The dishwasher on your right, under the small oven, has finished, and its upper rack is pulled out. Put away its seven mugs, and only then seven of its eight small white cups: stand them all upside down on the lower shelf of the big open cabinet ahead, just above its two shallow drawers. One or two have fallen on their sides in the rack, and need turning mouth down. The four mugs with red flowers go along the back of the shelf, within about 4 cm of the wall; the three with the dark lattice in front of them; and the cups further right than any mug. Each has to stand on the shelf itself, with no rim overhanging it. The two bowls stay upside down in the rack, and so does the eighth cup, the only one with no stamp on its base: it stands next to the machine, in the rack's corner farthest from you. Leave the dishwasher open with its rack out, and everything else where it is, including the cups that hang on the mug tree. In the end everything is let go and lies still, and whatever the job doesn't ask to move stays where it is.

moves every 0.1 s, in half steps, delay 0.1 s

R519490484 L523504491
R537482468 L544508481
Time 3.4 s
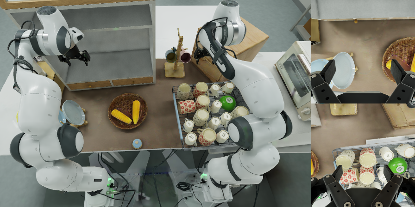C561 R570684416497600500600503498088e593643302 L390681410492599510599507509089e407642287

R568468439 L581514465501502498500
R592458410 L610516450502504499500
R613450374 L639520433503516495500
R624446348 L657522421506526491500
R627452330 L667526413508544484500
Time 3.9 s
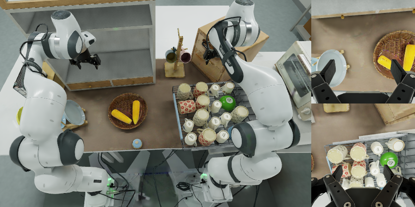C561 R584678407498600501600502497088e594641292 L407684405494599509600506502089e409641282

R625458322 L671530408510556476500
R618470316499514502500 L664532408510572470500
R612478314499528502500 L656534410510582468500
R608486313499552502500 L650532415513588466500
R607492313498568501500 L649532419513590466500
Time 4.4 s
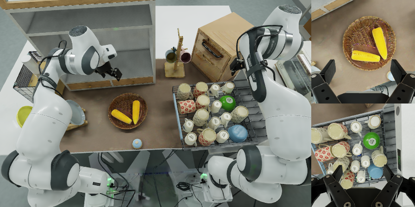C561 R609668378499600501599501487088e592639268 L441689391514598511592491462089e410640267

R603496312498582499500 L649530421513592466500
R600500313497588497500 L648530423513592464500
R596506312497580495500 L649528427513592464500
R594508312497570495500 L649528429513592464500
R587512318499548498500 L649526429512592464500
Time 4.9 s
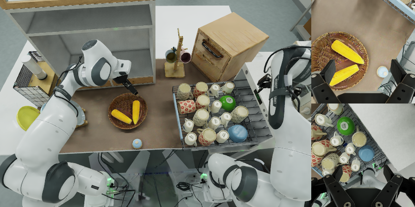C561 R631665345499600500582501443088e585644249 L470695376538592500551479417089e408640263

R581514325498528499500 L651526434512592464500
R567516346498514499500 L651528436512592464500
R558516366 L653530436509592465500
R533512412 L653528436509594465500
R514508448 L655522437507594467500
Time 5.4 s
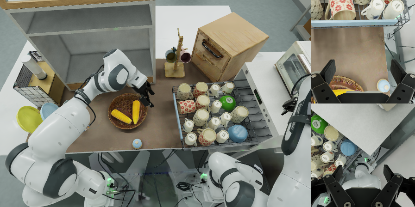C561 R646667317500600501570501429088e579650237 L499701362552583479491481402089e411640269

R503506474 L659520438507594467500
R500504484496496499500 L663520437507594467500
R502504486494496498500 L670524435506586470500
R502502486 L674526434503578472500
R499502487 L677528432502562478500
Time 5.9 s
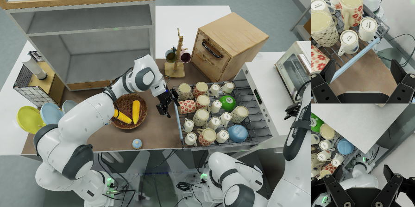C561 R647668313500600501571501429088e578652235 L528708347548575455437494423089e423643284

R498500491 L677530432500548484500
R499500496 L663530437499532489500
L651530444498518491500
L623530458500508494500
L600528466
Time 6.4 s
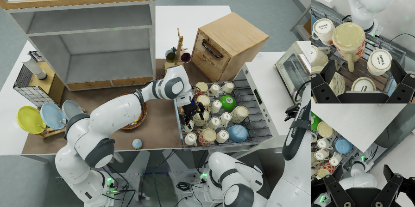C561 R647668312500600499572499430088e578652235 L558716332540572443419500442089e439651295

L562514483
L536502497
L519492507
L512488509
L510490509
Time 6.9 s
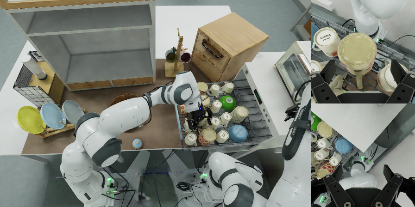C561 R647668312500600499572499430088e578652235 L567720328540572443417501444089e444654297

L509494506
L507498506
L503500503
L502502501
hold
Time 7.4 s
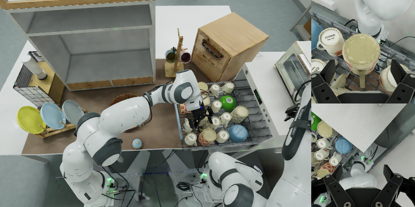C561 R647668312500600499572499430088e578652235 L568719329541571443419501442089e444655297

hold
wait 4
L504506493
L507514487
L513524481
L518534478
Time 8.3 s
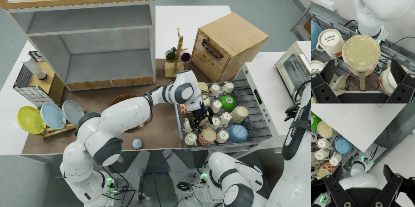C561 R647668312500600499572499430088e578652235 L569719328541571443418501442089e445655298

L519540474
L518544472
L516542471
L516540471
L513534472
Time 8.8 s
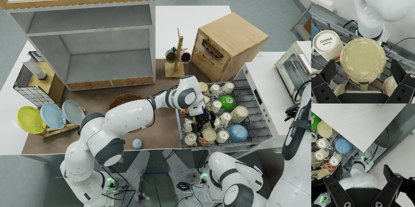C561 R647668312500600499572499430088e578652235 L573725324541571443418500442089e447656298

L511532474
L507526479
L504522485
L501516490
L500512492
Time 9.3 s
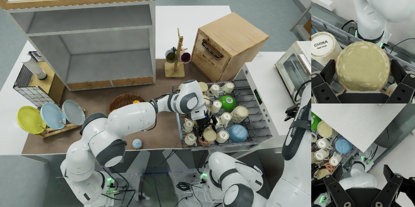C561 R647668312500600499572499430088e578652235 L575729321541571443418500442089e448657297

L498508493
L498508493
L498508493
L498508493
L498506493
L495504495
L494500498
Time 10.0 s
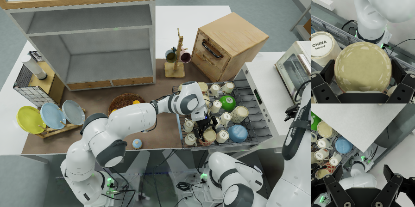C561 R647668312500600499572499430088e578652235 L576730320541571443419500442089e448657297

L493498502
L493496502
L495496503
L496498499
hold
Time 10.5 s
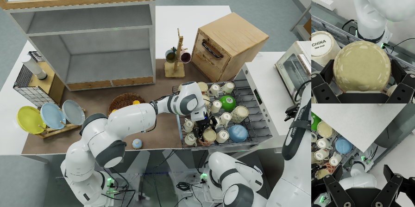C561 R647668312500600499572499430088e578652235 L575730320541571443419501442089e448656297

hold
hold
hold
L501500502500500500460
L501500502500500500460
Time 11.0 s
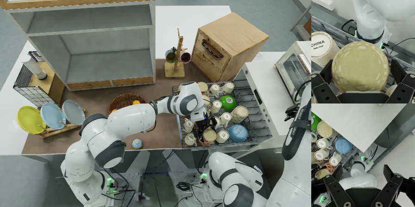C561 R647668312500600499572499430088e578652235 L575730320541571443419501442088e448656296

L502500501500500500460
L500500500500502500460
L500500500500502500460
L500500500500502500460
hold
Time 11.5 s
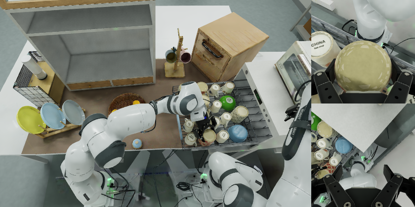C561 R647668312500600499572499430088e578652235 L575730320541571443419501442080e448656296

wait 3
L500492500
L500482500
L500468500
L500454500
L502438501
L499430502
L498442501
L495458503499496504490
L493474504498496506490
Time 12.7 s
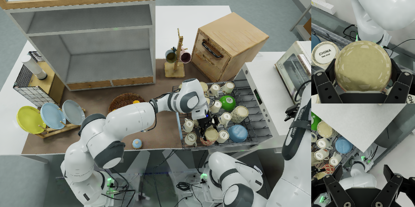C561 R647668312500600499572499430088e578652235 L576723320542570443417503444080e447656296

L493482504498496506490
L493484504498496506490
L493484504498496506490
L495484505498496506490
L497486503
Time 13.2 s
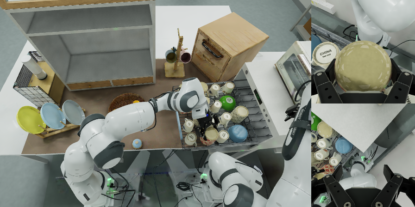C561 R647668312500600499572499430088e578652235 L575721320542571443418502443080e447655296

L499492502
hold
hold
L501504496
L501502496
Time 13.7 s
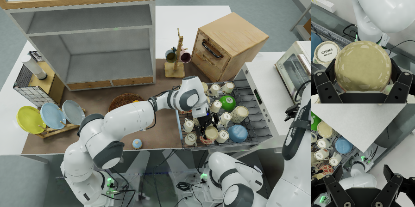C561 R647668312500600499572499430088e578652235 L575720320541571443419500442080e447655296

L501504498
hold
hold
hold
hold
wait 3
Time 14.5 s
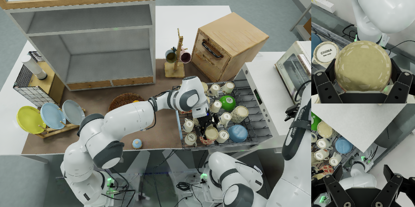C561 R647668312500600499572499430088e578652235 L575720320541571443419500442080e446655296

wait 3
L501472502
L501446504
L493420513
L482402520
L468404537502496501490
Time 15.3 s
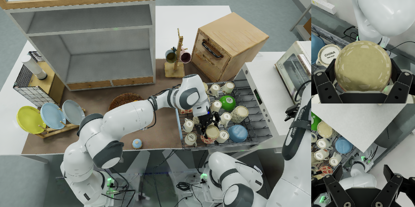C561 R647668312500600499572499430088e578652235 L575715321542571443419501442080e446655296

L458412551501494502490
L437424575499488502490
L424432594499484502490
L405438618499476502490
L392438629498468501490
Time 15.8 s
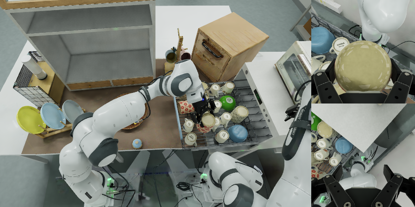C561 R647668312500600499572499430088e578652235 L566701334545571447423502437080e440652296

L385440633498458501490
L379444632498450501490
L375452623498440501490
L374456620499432502490
L372464618501422504490
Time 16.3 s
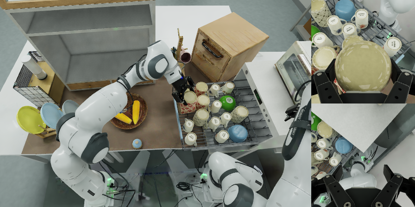C561 R647668312500600499572499430088e578652235 L543693364556574463444501417080e431648295

L371470615502416507490
L361478613501414511490
L353486611503414513490
L346494607500414515490
L342498606500414516490
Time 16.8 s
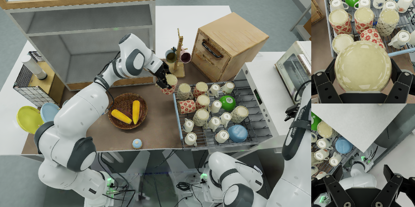C561 R647668312500600499572499430088e578652235 L518688389562579496493500400080e421643286

L338506598498414514490
L335508594497414512490
L333516587498414508490
L330520582499414504490
L328524575501414498490
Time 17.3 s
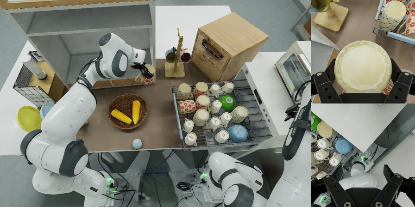C561 R647668312500600499572499430088e578652235 L487691410547585525546501411080e415641281

L325528568503414497490
L323530561508414494490
L324532558510414492490
L325534554515416489490
L325536554517416490490
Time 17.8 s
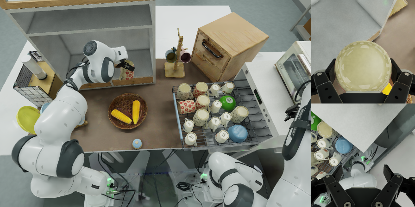C561 R647668312500600499572499430088e578652235 L453698425527584548586501449080e412640278

L330536551521418491490
L336534550520422493490
L357530550520430495490
L373528552519436497490
L384526557517440496490
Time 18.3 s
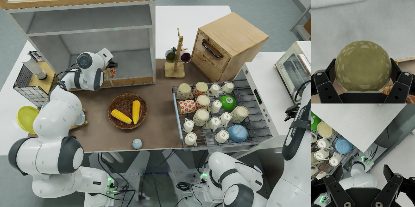C561 R647668312500600499572499430088e578652235 L420707435499578563600503499080e410641279

L389524562517442496490
L379524576515442498490
L367522591515440500490
L355522611513442499490
L346524623508444500490
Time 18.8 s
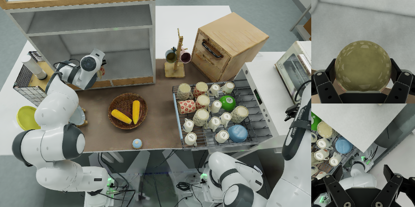C561 R647668312500600499571499430088e578652235 L396714443474573563593502537080e408643290

L344522637506450502490
L348522648505456503490
L357518653505466503490
L367516653503474503490
L382514645504484501490
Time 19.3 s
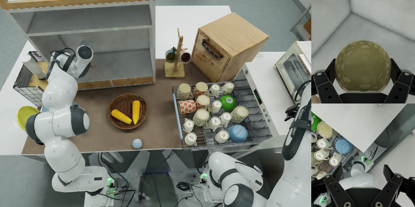C561 R647668312500600499571499430088e578652235 L367720463456572554578500563080e404654312

L390514639501490502490
L408514617
L424516600
L449518576
L466520557501506502490
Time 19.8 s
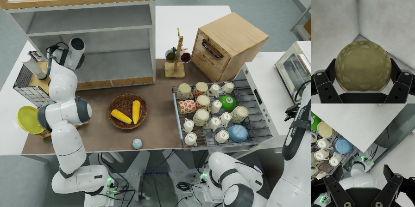C561 R647668312500600499571499430088e578652235 L347726480452572551572500569080e397671331

L483518541499506502490
L494514531499506502490
L502504525499506502490
L507500520499506502490
L508500517498506501490
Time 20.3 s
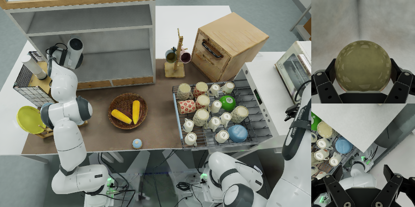C561 R647668312500600499571499430088e578652235 L342729485451571551572500569080e394678335

L509500515498506499490
L509500513498506499490
L510500511498506499490
L508500510
L506500508
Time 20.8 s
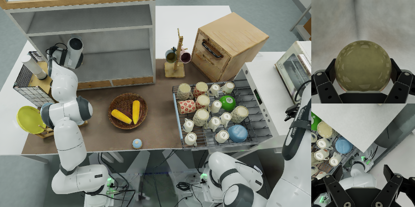C561 R647668312500600499571499430088e578652235 L343729486452571552573500568080e394680336

L505500503
hold
hold
hold
hold
L501500498500500500514
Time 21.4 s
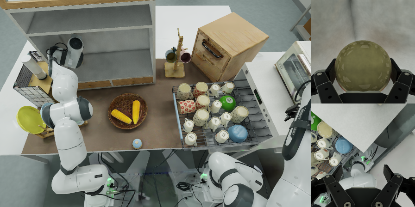C561 R647668312500600499571499430088e578652235 L343729487453571552574500567080e394681337

L501500498500500500508
L501500498500500500508
L501500498499500502505
L501504496
L499506496
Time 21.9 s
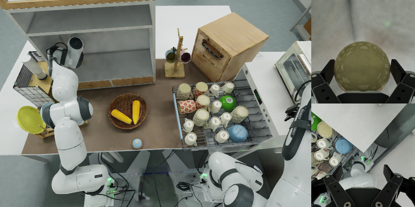C561 R647668312500600499571499430088e578652235 L343729487453571553574500567088e394681337

L497506495
L495506495
L495506495
L497504495
hold
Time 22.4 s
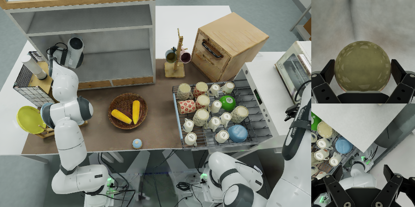C561 R647668312500600499571499430088e578652235 L343729487453571552574500567088e394680337

L509498490
L518492480
L526488472
L530480464
L539476452
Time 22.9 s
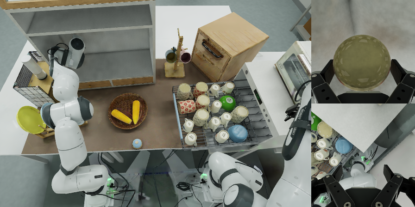C561 R647668312500600499571499430088e578652235 L345730485453572551575502566088e396678335

L544474443
L561474423
L574474406
L601474382
L623474362
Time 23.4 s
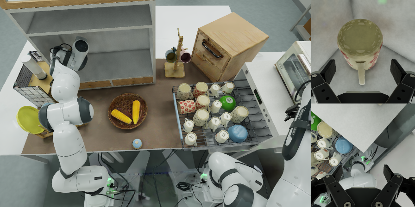C561 R647668312500600499571499430088e578652235 L354726477452571551575503567088e401667327

L646476352503500495500
L659478349503500495500
L666480355503500495500
L667484359
L667484368
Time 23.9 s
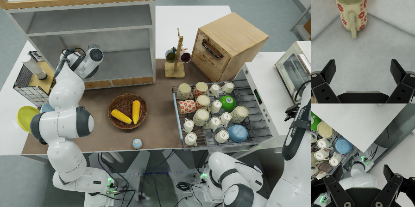C561 R647668312500600499571499430088e578652235 L382722456452571552575502566088e410651308

L669482375
L669480383
L667478390
L667476397504504499500
L666474403504510499500
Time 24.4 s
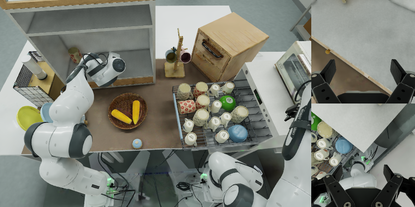C561 R647668312500600499571499430088e578652235 L415721435454572551575502566088e414644291

L664474408504522499500
L664474410504532499500
L666476411502542499500
L668476411501550498500
L674478413499558498500
